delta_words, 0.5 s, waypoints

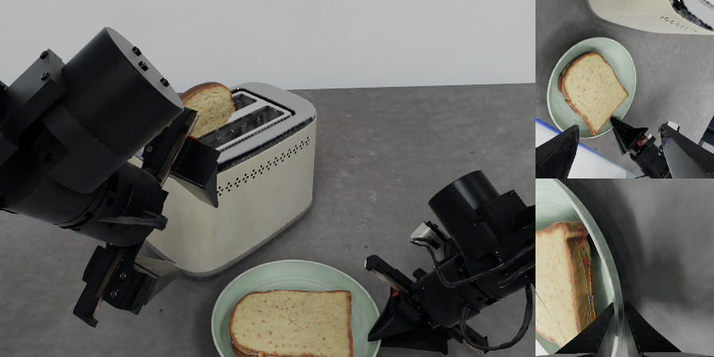R 125 491 383, -59 80 12, 78 60 -18, 5. L -65 301 343, 38 76 53, 44 -66 62, 59. Camera 514, 0 58 82, 100 0 0

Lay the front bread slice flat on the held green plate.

R right 1 down 2 away 2 tipaway 0 open 13 L right 0 tipaway 0 open 1
